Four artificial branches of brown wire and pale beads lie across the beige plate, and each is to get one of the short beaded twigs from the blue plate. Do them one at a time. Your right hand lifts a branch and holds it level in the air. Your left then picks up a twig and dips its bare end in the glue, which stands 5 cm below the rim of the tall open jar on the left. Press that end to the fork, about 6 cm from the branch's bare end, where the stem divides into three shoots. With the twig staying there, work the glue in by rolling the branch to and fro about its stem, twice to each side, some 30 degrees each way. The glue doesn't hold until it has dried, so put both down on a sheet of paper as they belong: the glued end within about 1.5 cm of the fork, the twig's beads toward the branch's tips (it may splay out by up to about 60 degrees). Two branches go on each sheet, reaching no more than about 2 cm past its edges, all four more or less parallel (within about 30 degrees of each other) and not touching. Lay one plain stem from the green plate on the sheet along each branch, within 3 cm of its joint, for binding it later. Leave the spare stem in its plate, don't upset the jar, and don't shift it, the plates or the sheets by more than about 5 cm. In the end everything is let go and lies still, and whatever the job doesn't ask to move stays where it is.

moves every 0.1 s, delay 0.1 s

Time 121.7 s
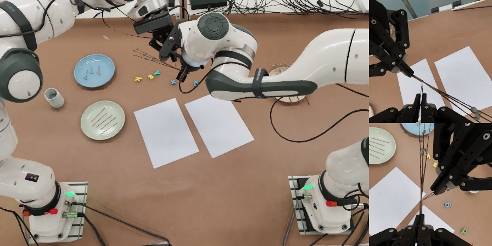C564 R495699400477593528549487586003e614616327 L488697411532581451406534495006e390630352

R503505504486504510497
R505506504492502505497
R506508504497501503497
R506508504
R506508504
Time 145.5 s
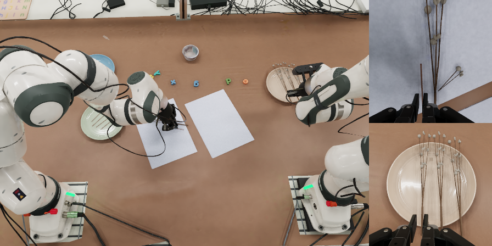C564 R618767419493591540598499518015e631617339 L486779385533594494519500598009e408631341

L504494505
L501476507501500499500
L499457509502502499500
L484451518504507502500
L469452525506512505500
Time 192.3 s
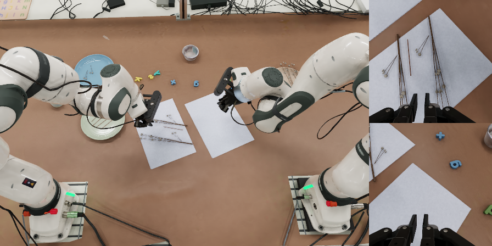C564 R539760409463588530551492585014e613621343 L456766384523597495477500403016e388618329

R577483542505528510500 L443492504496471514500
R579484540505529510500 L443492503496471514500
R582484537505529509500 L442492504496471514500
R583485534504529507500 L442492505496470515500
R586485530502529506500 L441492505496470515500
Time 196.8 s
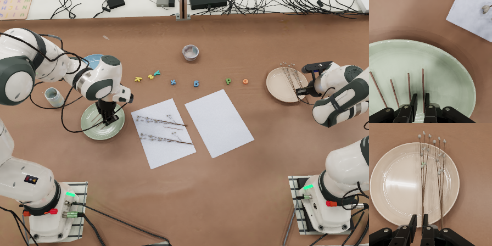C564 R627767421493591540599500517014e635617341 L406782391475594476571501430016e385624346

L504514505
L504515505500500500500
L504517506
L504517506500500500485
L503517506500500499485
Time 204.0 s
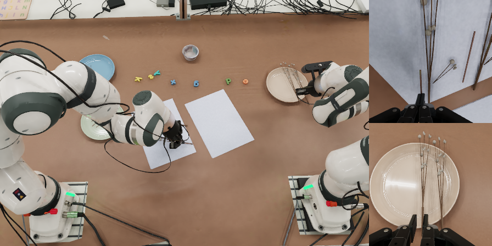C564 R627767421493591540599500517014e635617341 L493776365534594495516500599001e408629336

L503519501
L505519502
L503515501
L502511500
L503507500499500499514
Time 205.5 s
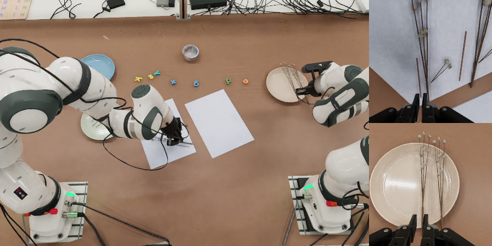C564 R627767421493591540599500517014e635617341 L491770368533594489525502597009e404626335

L439475545504519513500
L430489551507522514500
L428496553509524513500
L429497554512525511500
L430495554514526510500
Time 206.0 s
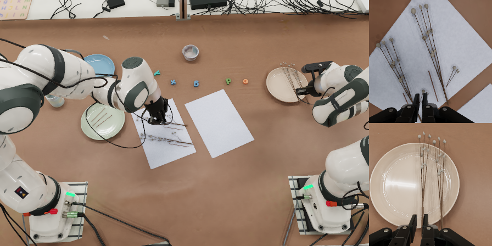C564 R627767421493591540599500517014e635617341 L468765388517598491549499587009e395621333

L430493553517526508505
L430491553519527506505
L430490554521526503506
L430490553522526502500
L429490552521525502500
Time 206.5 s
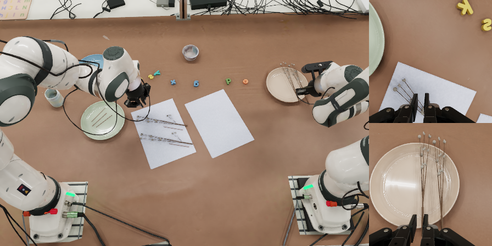C564 R627767421493591540599500517014e635617341 L445765410512599510575484565015e390620335

L430491552521524503500
L432491552520522504500
L434491552519521504500
L436492552517518506500
L439495553516515508500
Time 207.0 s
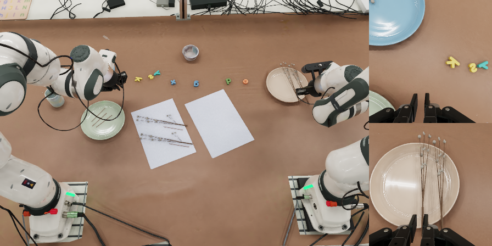C564 R627767421493591540599500517014e635617341 L418762431514594531590475535015e383620338

L441499555514511510500
L444502557514509512500
L444504561513507515505
L445504565513505517505
L451511562512503518506
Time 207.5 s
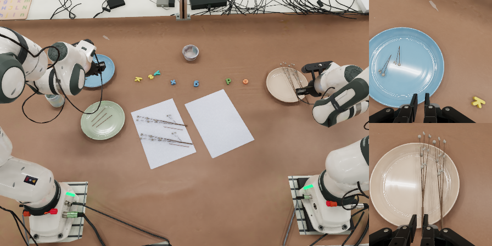C564 R627767421493591540599500517014e635617341 L392760449504588547596483524020e382624345

L457516560512502517500
L470530548509501515500
L478541538506500513500
L488540526504499509500
L496533519503499506500
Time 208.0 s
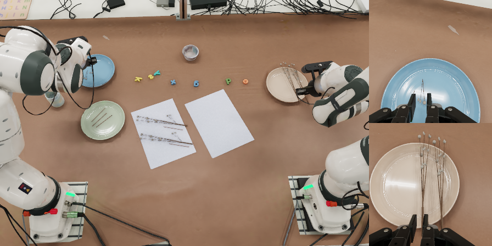C564 R627767421493591540599500517014e635617341 L378769462490583554597497523021e390633356

L500519514502499504500
L502507511
L502498510
L502495509
L501496507
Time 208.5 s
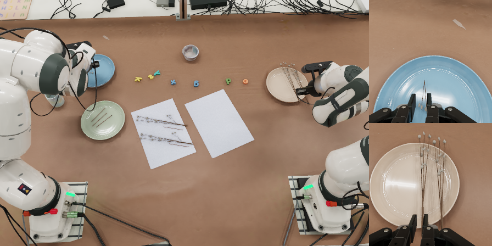C564 R627767421493591540599500517014e635617341 L378774465487582555597500523021e395639361

L501497506
L502498504
L502500502
L501503501
L500504501
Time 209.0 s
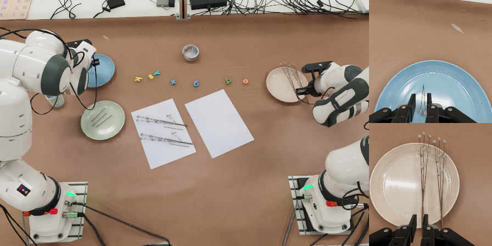C564 R627767421493591540599500517014e635617341 L378773466486582556597500523021e396639361

L499503501
L498502501
hold
hold
hold
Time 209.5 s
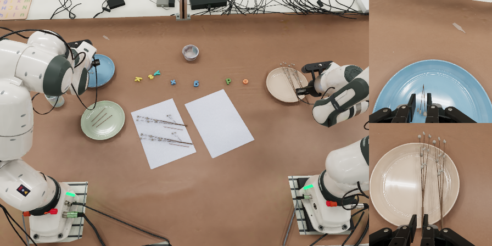C564 R627767421493591540599500517014e635618342 L378774466486582556597500524021e397641362

hold
R500506504 L500504505
R501511508 L501509512
R501519511 L501515512
R501526514 L501519510500501499500
R502529514 L501520506
R502529513 L501518503
R502525510 L500510499
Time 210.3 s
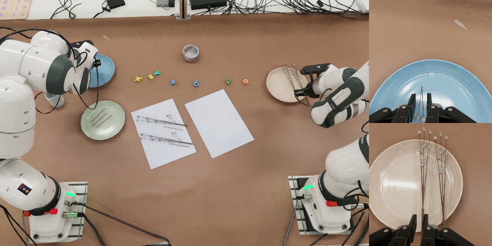C564 R626773423491591540599502517014e634621349 L378779468486583554597501524021e396644364

R501520508 L500504496
R500513506 L500500496
R500507504 L501499496
R500503504500499497500 L501498496
R501501504500499497500 L501499496
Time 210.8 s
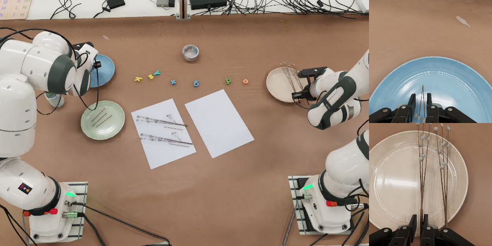C564 R626778423491591539598503517014e633625356 L377780468486583555597501524021e396645366

R502501504 L501499496
R503501504 L501499496
R503501504 L501499496
R503501504 L500499496
R503501504 L500498497
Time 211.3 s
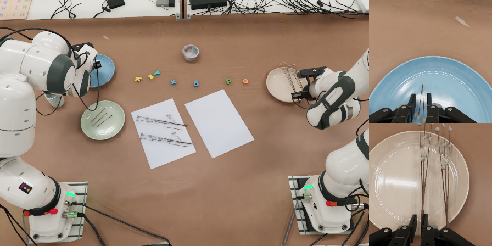C564 R626778423491591540598501518014e633625357 L378781468487582556597499524021e395645366

R503501503 L500498498
R504501501 L501497499
R504502500 L501497499
R503502500 L501497499
R502501500 L501497499
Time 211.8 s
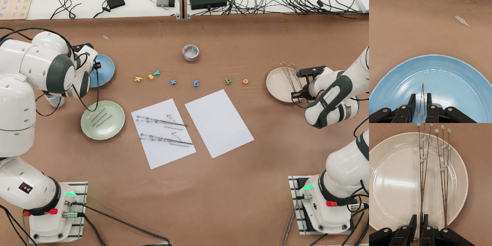C564 R626778424493591540598500518014e632625357 L377781467487582556597500524021e395645366

L501497499
L501497499
L501498499
L500499499
hold
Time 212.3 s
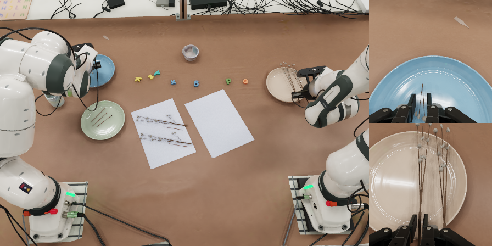C564 R626778424493592539598500518014e632625357 L378780468487582556597500523021e395645366

hold
hold
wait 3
R499500499500500500485 L500502500
R500500499500500500485 L500503501
R500500499500500500486 L501504501
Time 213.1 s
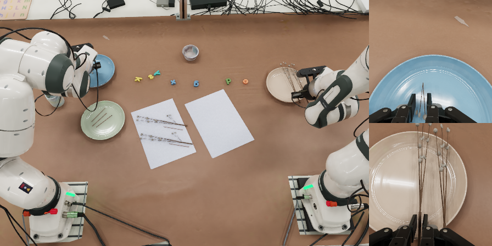C564 R626778424493592539598500518003e632625357 L378780467487582556597500523021e395645366

R500500499 L501504502
R499500499 L500505502
R499501499 L500506503
R499493500 L500507503
R499485500501501501496 L500508504
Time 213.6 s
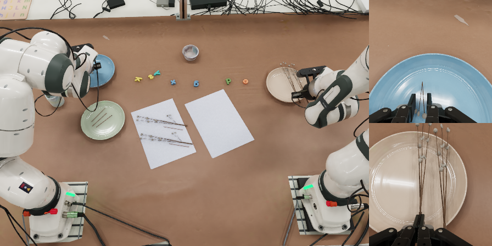C564 R626778424493592539598500518003e632624355 L378781467487582555597499523021e395645366

R498469504502501501496 L500509504501500500500
R497454509503502502496 L499510505
R484448510504501502496 L499511505
R473447510505499503496 L499512505
R450457506505495503496 L499514505
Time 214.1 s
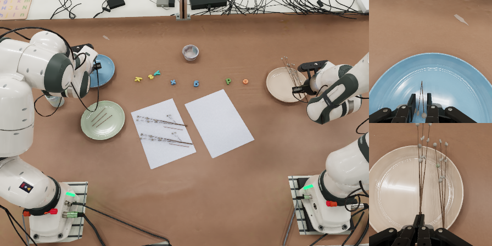C564 R624768428492590542598500518003e632621348 L378781467488582555597499523021e394645366

R431469500505492503496 L499515506
R419479497503490502496 L499515505502500501479
R413485496502487501496 L499515505502500501479
R412485497501484500496 L499515505502500501479
R416482500500482499496 L500516505501500501493
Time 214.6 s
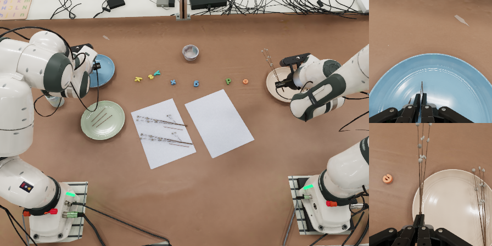C564 R596761428484588544595502531003e627617340 L378781467488582556597498524007e394645366

R420476502499480497496 L501516505501500501493
R422472502498479496496 L501516505501500501494
R424465500498479494496 L501508505
R424461497497478494496 L501500505500499502493
R425457494497478493496 L498483502496501502494
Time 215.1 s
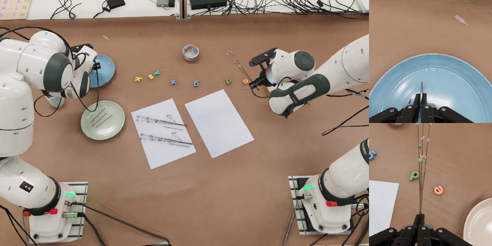C564 R566754426478591535584499554003e622617336 L378781467488582556597498523007e393644366

R426454492497477493496 L496467499492503503493
R428452490498479494496 L492457492487508504493
R429451489498480494496 L489451485485513503493
R431450487498483495496 L486453477483519503493
R432450487498485496496 L482460471482522503493
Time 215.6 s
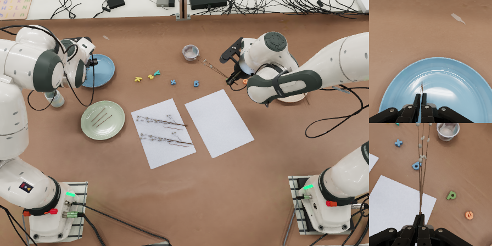C564 R538739420478594526566495575003e620616331 L376771466490589544599505511007e388636359

R433448487499488499496 L479466467482524504493
R434448487500490501496 L479469466482525504493e458471468
R435447486500493503496 L482472467483527505493e467476470
R435448485500495504496 L483474468484527505493
R435448485499498506496 L481476469485528505493
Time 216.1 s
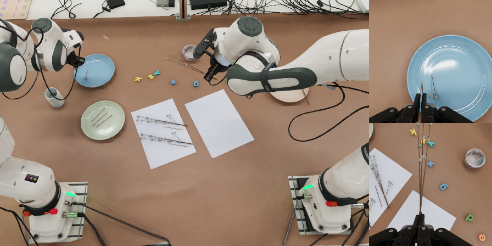C564 R514720412474594523554495584003e617616329 L367759454497597524597509476007e375624348

R435449486499500507496 L482478469486528506493
R441456488499500507496 L481481470486528506493
R447463491499500506496 L481483470487528506493
R459475496498500504496 L480486471487529507493
R469483500498501503496 L479487472488529507493
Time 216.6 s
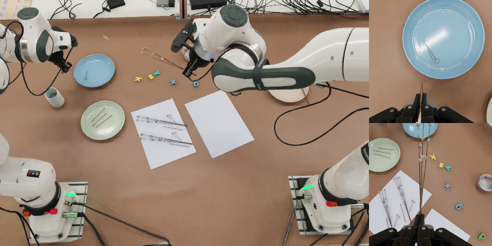C564 R495703404467592522551498586003e615616328 L360753442495600507580508440007e370620341

R480491504 L479490471488528508493
R488495505 L479492471488528509493
R492498505 L479493469489528510493
R494498504 L479494469489528510493
R494498504 L479495468491527511493
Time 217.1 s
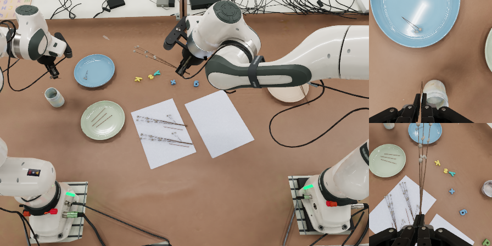C564 R492702404465591521551499586003e613617330 L351751431484599494551503414007e369618336

R494497504 L479496469492526512493
R495498504 L482500472494523511493
R496499503 L485504475495519510493
R498500502 L491508483497513506493
L496511490499508504493
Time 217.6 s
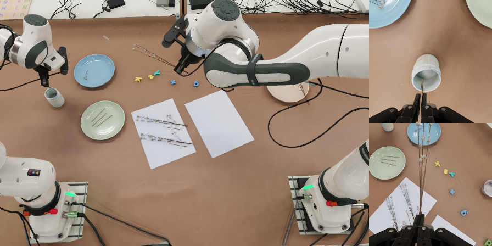C564 R490701405465591521553501585003e613617330 L344752421468594491525499403007e369617333

L500508497501505501493
L501505501502503500493
L502502503
L501501504
L501500504
